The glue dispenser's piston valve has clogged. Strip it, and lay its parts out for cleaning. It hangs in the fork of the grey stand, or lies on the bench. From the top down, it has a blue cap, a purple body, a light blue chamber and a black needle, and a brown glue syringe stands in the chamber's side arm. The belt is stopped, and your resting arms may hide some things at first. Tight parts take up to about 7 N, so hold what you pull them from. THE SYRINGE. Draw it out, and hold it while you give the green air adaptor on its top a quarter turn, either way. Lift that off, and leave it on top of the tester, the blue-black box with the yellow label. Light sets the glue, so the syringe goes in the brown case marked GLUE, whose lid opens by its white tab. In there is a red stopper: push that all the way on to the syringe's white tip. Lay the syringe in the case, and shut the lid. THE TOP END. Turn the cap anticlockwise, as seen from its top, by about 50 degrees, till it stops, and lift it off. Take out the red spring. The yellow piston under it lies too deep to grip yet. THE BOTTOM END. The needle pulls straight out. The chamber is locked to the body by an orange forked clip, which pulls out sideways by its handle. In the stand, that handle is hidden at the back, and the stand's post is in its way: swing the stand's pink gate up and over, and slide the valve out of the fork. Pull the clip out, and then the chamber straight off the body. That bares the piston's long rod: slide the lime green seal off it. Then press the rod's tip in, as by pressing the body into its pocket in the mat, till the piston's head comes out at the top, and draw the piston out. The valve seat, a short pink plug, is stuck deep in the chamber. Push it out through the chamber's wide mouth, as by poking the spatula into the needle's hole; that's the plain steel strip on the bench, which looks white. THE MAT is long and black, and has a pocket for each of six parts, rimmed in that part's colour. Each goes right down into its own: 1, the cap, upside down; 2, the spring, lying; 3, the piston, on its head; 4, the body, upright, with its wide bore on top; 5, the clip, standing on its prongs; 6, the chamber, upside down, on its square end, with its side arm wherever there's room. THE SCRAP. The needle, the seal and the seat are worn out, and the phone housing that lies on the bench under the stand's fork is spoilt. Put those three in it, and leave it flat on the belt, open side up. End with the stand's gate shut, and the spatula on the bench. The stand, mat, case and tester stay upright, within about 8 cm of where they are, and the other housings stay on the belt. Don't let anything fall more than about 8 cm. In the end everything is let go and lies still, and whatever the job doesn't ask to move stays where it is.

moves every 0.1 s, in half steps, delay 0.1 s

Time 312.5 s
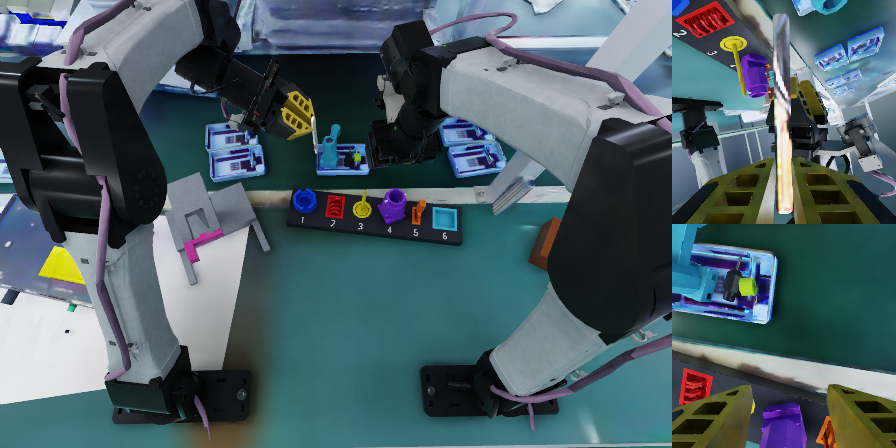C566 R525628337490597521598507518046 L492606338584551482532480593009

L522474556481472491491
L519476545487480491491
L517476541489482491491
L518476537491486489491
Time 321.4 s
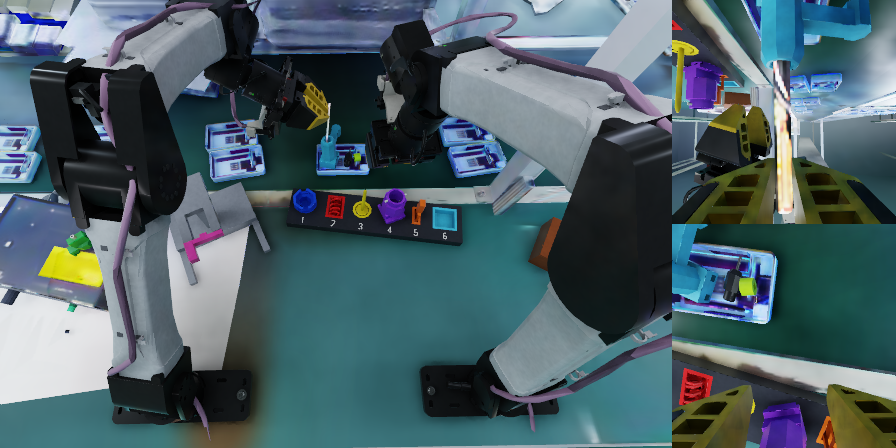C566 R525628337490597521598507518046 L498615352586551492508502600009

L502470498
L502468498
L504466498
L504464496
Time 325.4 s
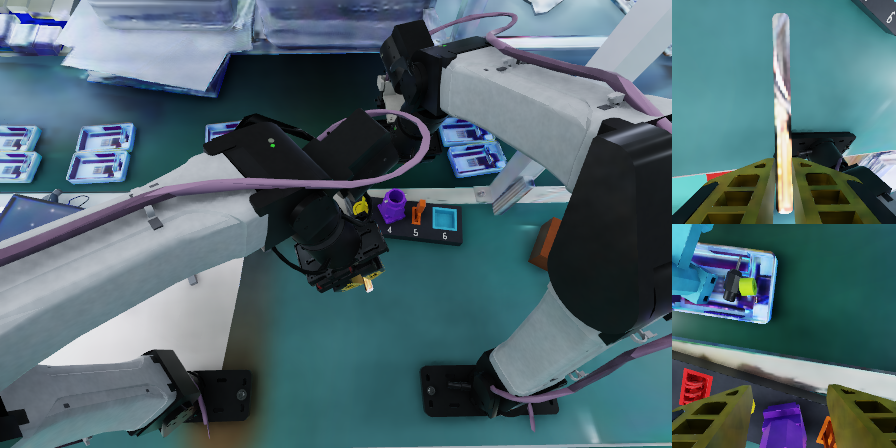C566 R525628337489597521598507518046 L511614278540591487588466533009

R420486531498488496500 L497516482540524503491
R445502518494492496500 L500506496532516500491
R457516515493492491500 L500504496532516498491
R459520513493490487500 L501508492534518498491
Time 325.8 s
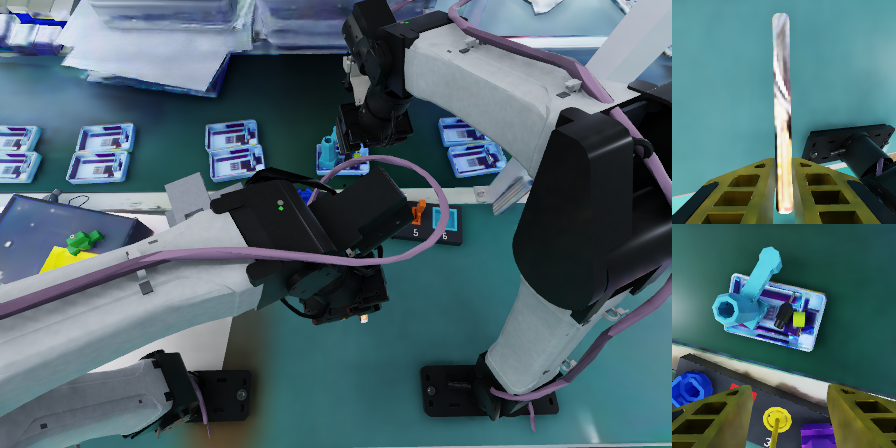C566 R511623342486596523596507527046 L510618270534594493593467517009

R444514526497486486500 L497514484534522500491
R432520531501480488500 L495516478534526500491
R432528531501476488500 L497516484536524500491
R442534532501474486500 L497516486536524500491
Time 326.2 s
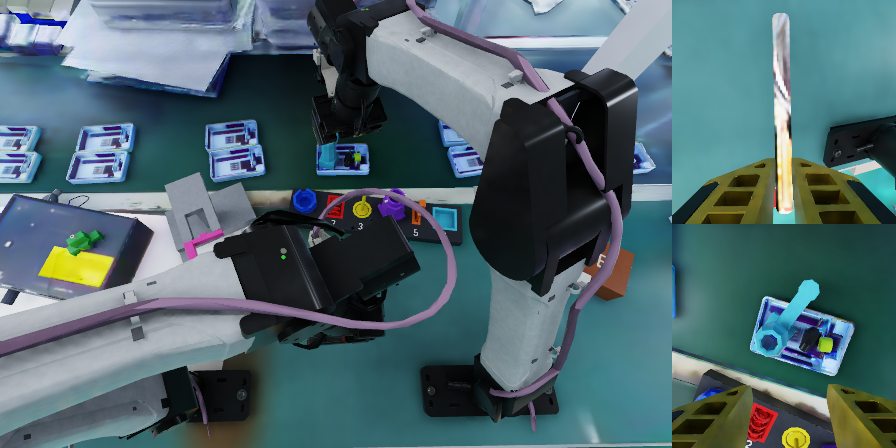C566 R501623347487596524594504534046 L508622264530595498595470503009

R470534522499482488500 L493520482538528501491
R493528508497490490500 L491524479542532501491
R510522497497496490500 L486530477544534501491
R510518499497498492500 L485530481544536501491
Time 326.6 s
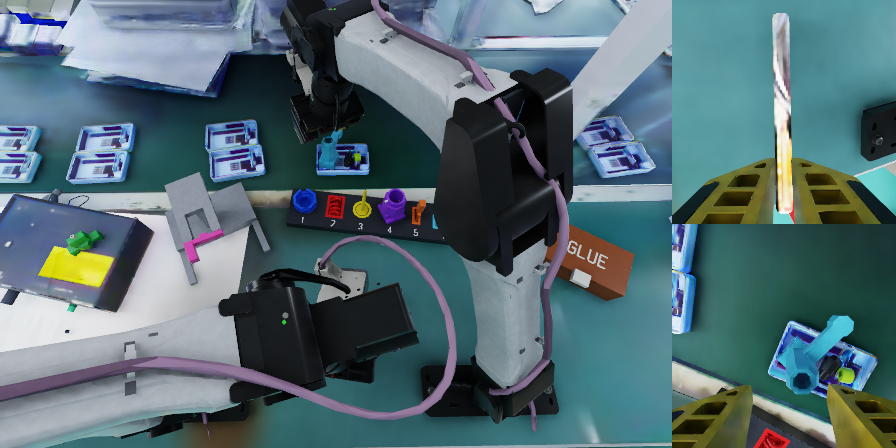C566 R495625351487596524591502542046 L505629256525597506595476482009

R510518501496500494500 L485530487546534501491
R508518501496500494500 L485528489546534499491
R506516500 L484528493546534497491
R506514500 L484524497544534497491
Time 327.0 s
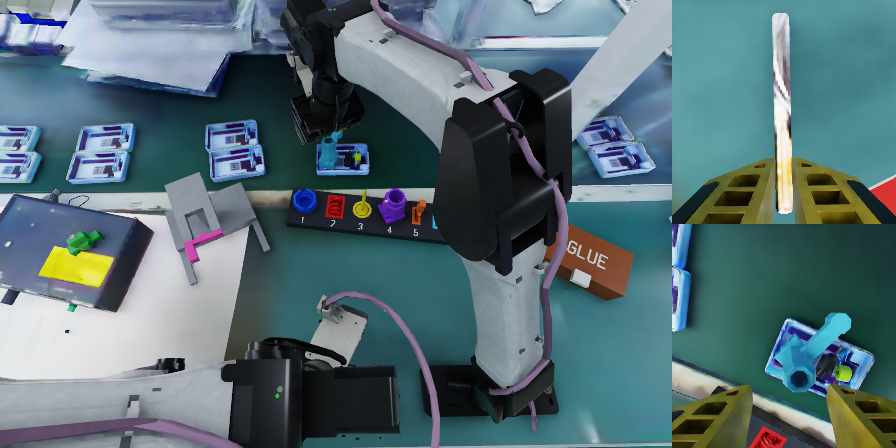C566 R495626351489597524590500543046 L500636249521596516590487459009

R504508500 L495510508535522492491
L501504512531518492491
L501504512531518490491
L503502512527514492491
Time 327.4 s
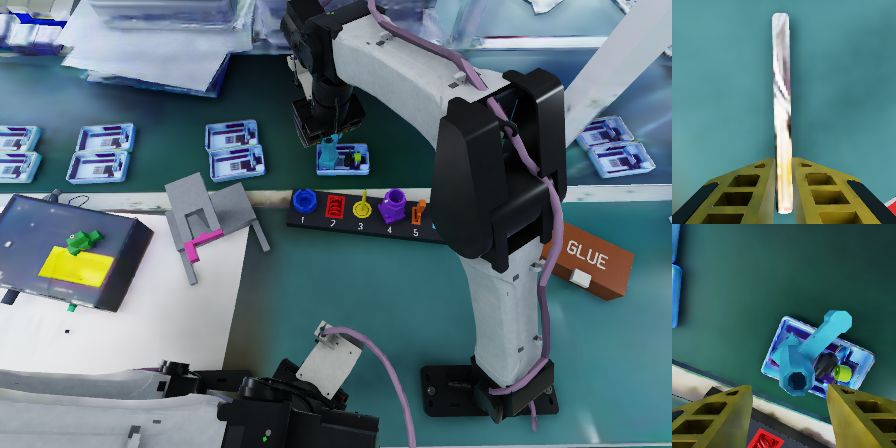C566 R496627351490597523590499543046 L496641246522594525583495445009

L503504510523512492491
L509502515519508491491
L509506515517506491491
L509510515513504493491
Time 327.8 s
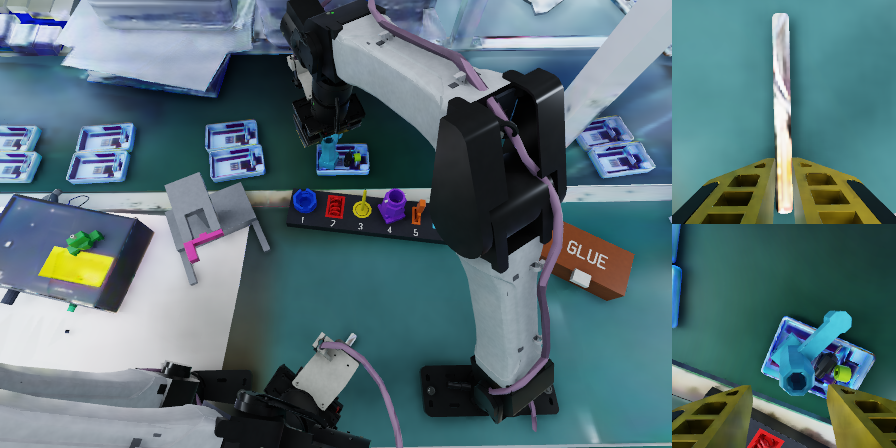C566 R496627351490597523590499543046 L495643246524592530580499440009

L511510515511502491491
L513510515511502491491
L513510515511502491491
L511510513508502495491
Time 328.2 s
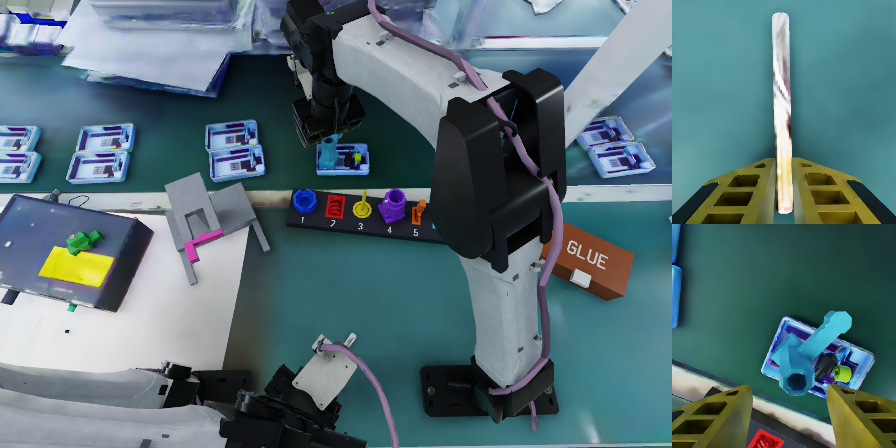C566 R496627351490597523590499543046 L495646246526591531579499439009

L507506509506502496491
L504504506
L500502506
L500502506
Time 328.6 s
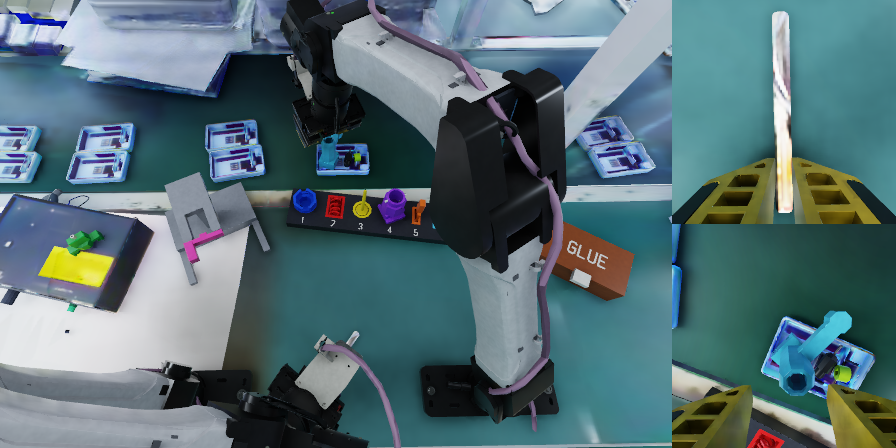C566 R496627351490597523590499543046 L496647247527590533579499439009

L500502506
L500502504
hold
hold
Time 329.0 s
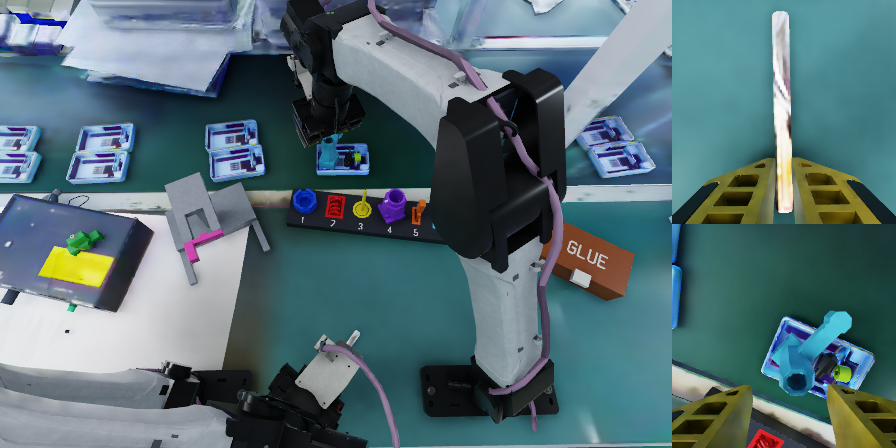C566 R496627351490597523590499543046 L496647247528590534579499438009

hold
hold
L498500500500500500517
L498500500500500500517
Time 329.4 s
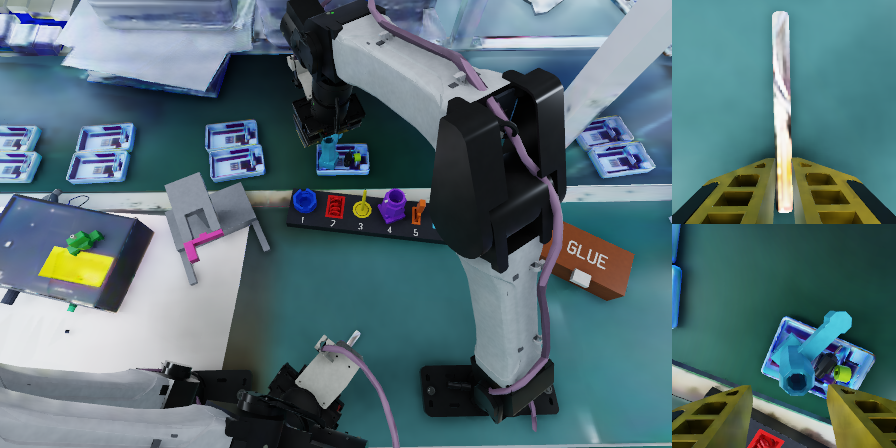C566 R496627351490597523590499543046 L496647247528590534578499438011

L498500502500498500514
L498498502
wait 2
R504508504498502500500 L500472502
R507514509498504502500 L500452504
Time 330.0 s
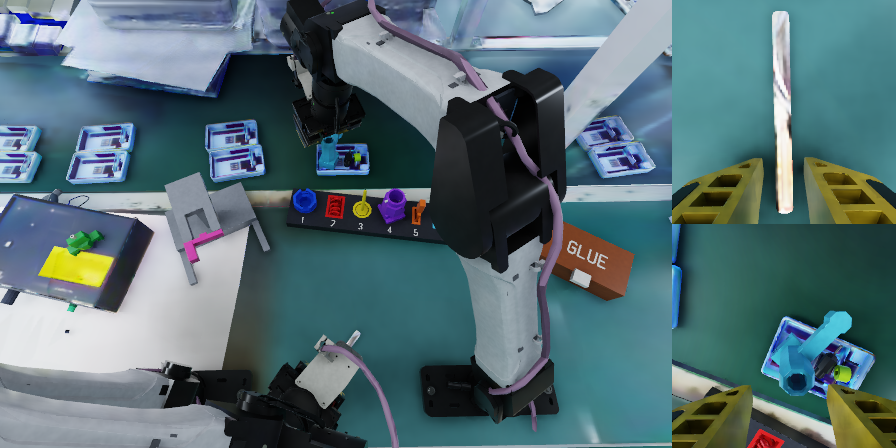C566 R496627351490597523590499543046 L496647247528590534578499438024

R509520509496506502500 L504436504
R508514505 L514446501
R508522505 L512462503
R504526504 L508476505
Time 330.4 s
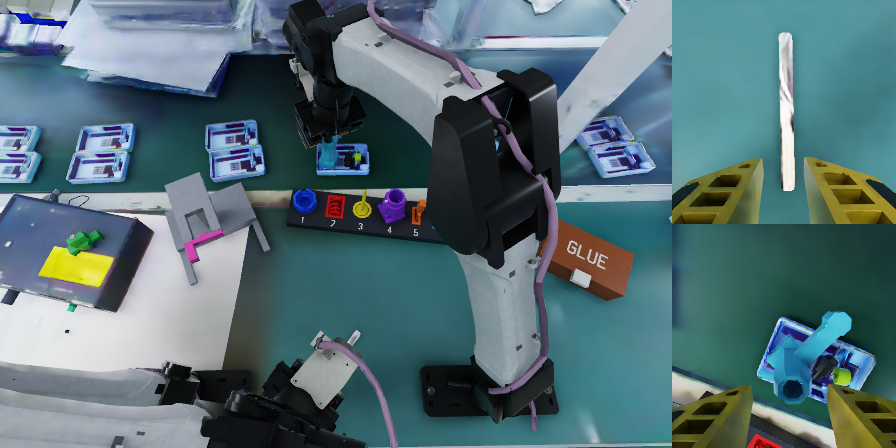C566 R497629351491597522591499542046 L495640248528590534579499438024

R502528502 L510478505
R502530498 L518470503500498494540
R504530498 L522466501499500492540
R502528498 L524462502499500490526
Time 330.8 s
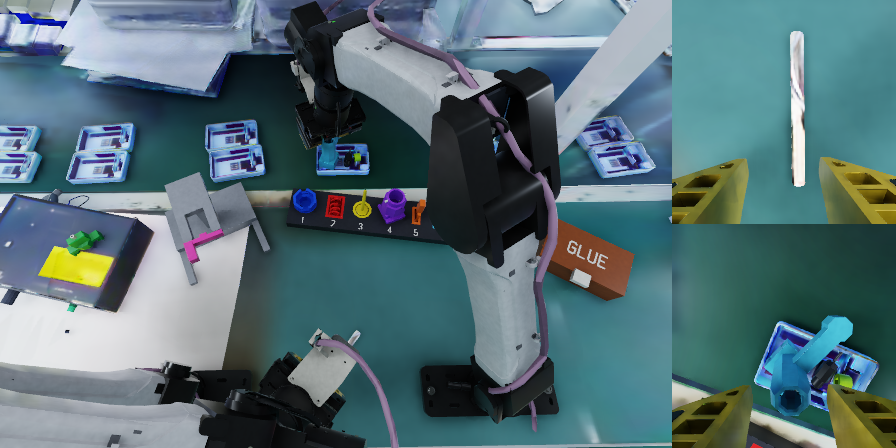C566 R496631352491597523591499542046 L494639249525590535579502439053

R504528496 L524462504499500492506
R504528496 L522464503499500492500
R504528496 L522464503498500494500
R504524496 L522468501498500494500
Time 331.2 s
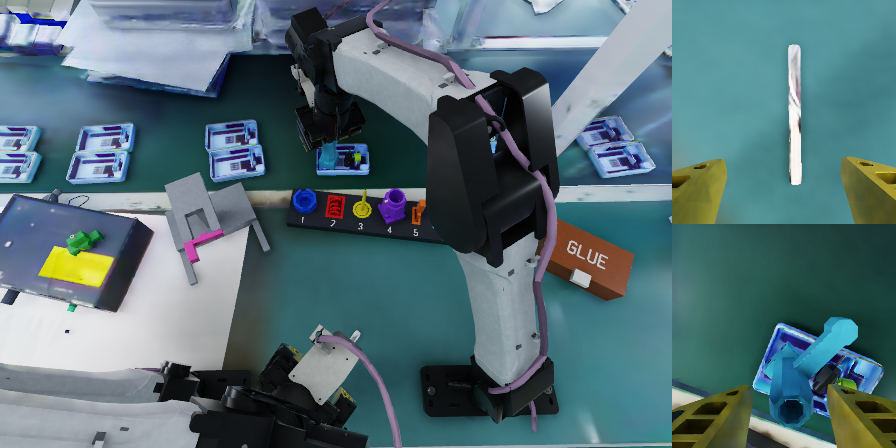C566 R496633352491597523591499542046 L495636249526590535579501439069

R504522496 L520474499499500492500
R504518494 L520478499499500492500
R504516494 L518482499500500494500
R504516494 L518482499500500494500
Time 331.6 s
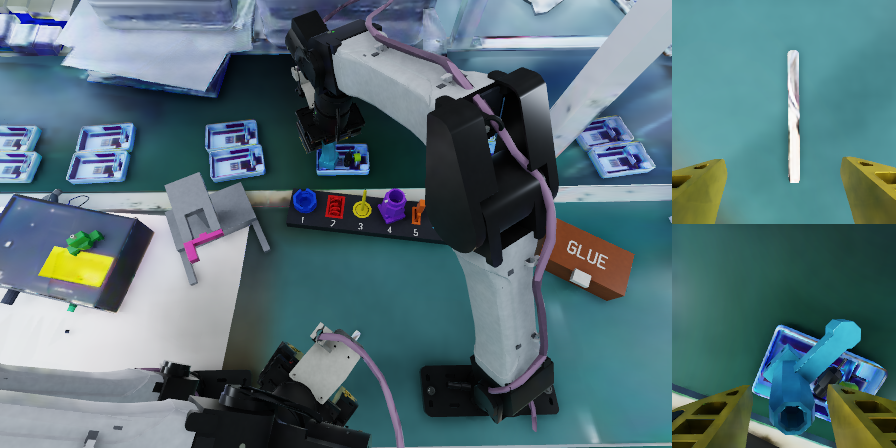C566 R496634352490597523591499542046 L495635249526590535579501439069

R504516494 L518482499500500494500
R504512494 L518484499500500494500
R502508498 L512490501
L506496502
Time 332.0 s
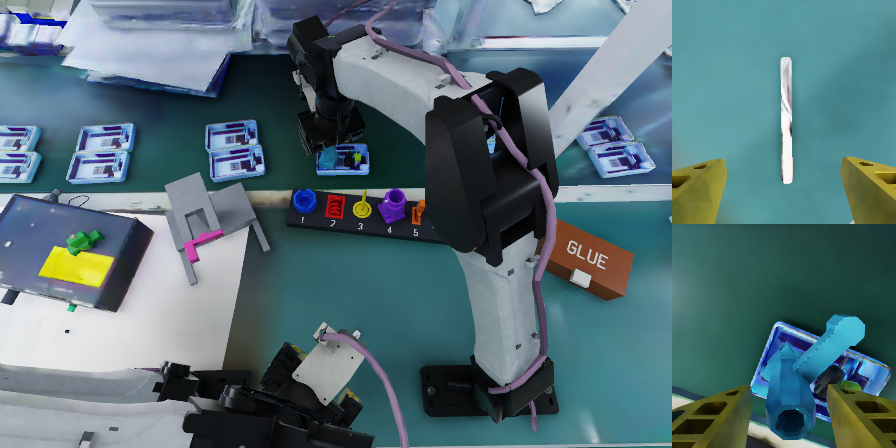C566 R497636352491597522591499541046 L497633249528590534579498439069

hold
hold
hold
hold
R500500498500500500464
